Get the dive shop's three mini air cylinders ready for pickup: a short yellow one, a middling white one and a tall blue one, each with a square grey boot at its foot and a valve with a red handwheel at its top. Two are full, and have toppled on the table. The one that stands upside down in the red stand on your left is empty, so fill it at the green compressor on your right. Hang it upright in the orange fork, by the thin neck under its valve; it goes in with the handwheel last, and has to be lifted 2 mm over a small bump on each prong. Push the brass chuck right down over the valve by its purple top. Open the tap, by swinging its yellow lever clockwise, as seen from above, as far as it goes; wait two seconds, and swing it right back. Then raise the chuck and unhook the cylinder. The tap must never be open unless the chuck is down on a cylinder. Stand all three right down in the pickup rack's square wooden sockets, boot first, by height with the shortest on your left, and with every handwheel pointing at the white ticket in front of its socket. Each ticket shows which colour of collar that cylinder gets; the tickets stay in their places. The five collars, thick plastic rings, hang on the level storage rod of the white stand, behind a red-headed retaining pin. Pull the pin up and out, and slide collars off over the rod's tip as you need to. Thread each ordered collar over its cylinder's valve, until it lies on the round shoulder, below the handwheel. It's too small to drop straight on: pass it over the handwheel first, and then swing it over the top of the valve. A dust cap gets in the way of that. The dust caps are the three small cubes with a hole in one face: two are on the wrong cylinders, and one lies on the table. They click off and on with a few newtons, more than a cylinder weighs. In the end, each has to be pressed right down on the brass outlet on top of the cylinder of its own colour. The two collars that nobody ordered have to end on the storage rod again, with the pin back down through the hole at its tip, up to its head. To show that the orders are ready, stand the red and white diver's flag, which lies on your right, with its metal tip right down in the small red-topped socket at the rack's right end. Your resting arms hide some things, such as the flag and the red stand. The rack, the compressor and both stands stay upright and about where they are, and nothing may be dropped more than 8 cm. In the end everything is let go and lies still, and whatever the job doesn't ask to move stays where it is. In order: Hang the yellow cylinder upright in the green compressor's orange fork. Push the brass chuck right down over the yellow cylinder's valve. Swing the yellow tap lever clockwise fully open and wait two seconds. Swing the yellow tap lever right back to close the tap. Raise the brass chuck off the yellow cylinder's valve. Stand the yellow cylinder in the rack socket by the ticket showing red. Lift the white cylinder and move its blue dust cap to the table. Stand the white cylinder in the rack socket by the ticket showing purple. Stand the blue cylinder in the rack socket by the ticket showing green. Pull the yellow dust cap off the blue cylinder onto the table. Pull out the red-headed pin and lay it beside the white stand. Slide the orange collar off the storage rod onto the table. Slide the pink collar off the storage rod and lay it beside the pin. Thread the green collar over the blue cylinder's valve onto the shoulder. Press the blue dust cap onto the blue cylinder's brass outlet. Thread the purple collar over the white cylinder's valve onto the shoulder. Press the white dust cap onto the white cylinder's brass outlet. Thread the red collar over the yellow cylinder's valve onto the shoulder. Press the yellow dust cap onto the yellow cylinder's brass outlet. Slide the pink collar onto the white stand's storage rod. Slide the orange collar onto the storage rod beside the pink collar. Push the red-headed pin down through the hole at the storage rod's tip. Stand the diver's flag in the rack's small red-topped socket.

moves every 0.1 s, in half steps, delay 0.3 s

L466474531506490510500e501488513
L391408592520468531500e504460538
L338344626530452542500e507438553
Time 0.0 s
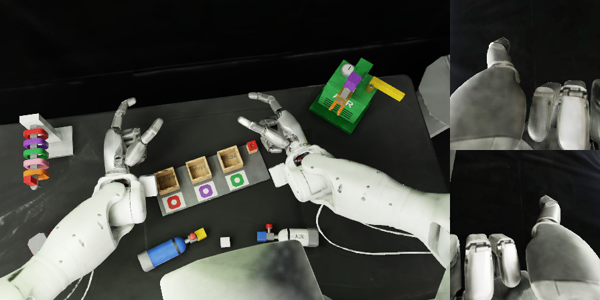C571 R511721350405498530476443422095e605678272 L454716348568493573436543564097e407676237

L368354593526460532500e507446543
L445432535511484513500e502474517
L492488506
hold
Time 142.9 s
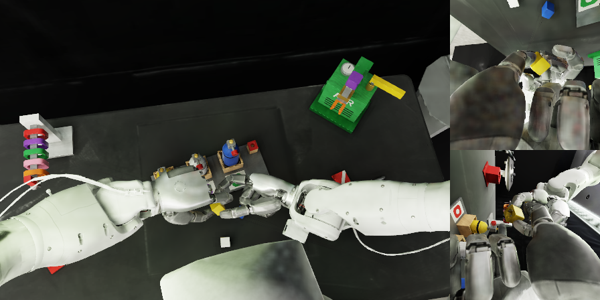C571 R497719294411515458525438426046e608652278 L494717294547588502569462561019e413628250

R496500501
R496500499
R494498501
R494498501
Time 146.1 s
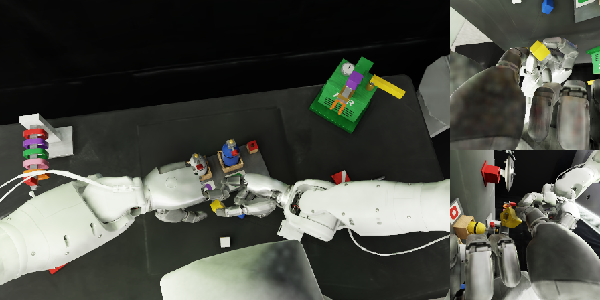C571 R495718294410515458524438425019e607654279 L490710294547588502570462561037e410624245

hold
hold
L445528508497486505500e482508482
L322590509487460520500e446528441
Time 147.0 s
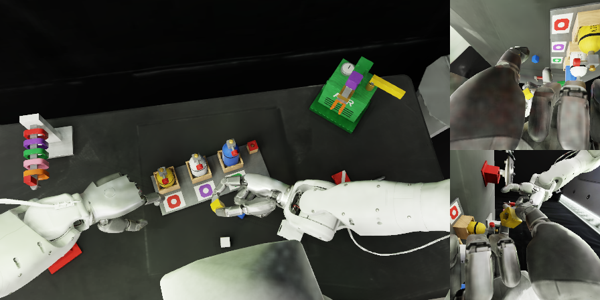C571 R495718294410515458524438425019e607654279 L448730290532595502551481584037e398629231

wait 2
R495506495503496497490e493498505
R482524480511486486490e476494517
R471548463522476474490e452488530
R467564454533466464490e430480538
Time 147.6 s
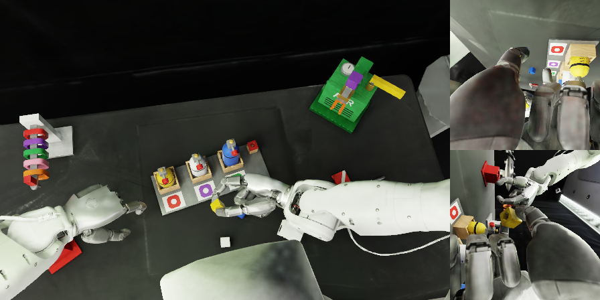C571 R495719293411516457525438425019e605653280 L446731289532595502549481585037e396630228

R469576456544458459490e411474541
R473578467555456457490e397468538
R477574483563456459490e387462530
R482562500566456464490e383460519
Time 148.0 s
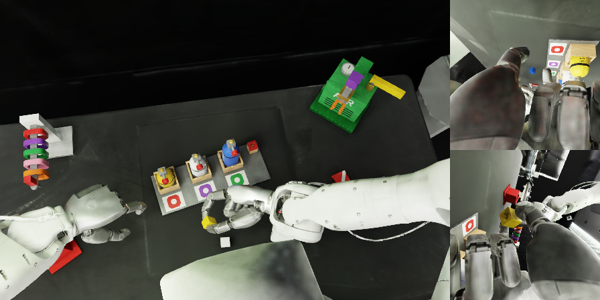C571 R489732285432549446530451418019e592649286 L446731289532595502549481585037e396630228

R482546514566458472490e388460508
R479530522562462479490e398464498
R478518524553466485490e414470491
R481508520539474492490e435478489
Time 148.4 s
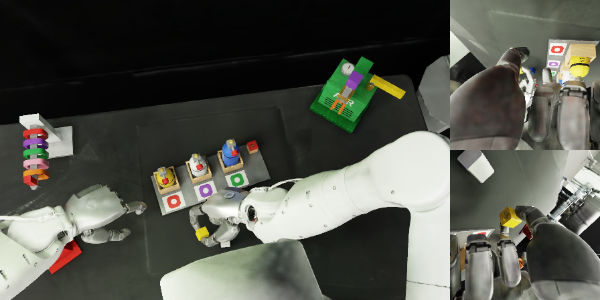C571 R485746284466586463549483414019e569642291 L446731289532595502549481585037e396630228

R487502511523486497490e461486491
R495500505509496498490e486494497
hold
hold
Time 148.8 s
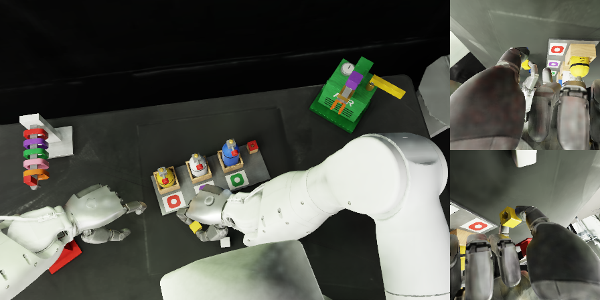C571 R481748288478596485564503423019e555637289 L446731289532595502549481585037e396630228

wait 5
R500510500
R500518500
R500522498
R498522498e521536507
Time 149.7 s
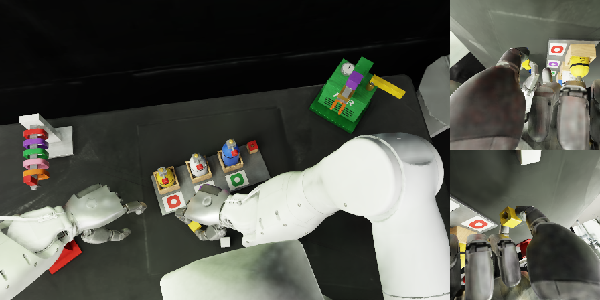C571 R481749288478597486564503423019e554638290 L446731289532595502549481585037e396630228

R498514498e529532509
R502512500
R500516500
R500510500
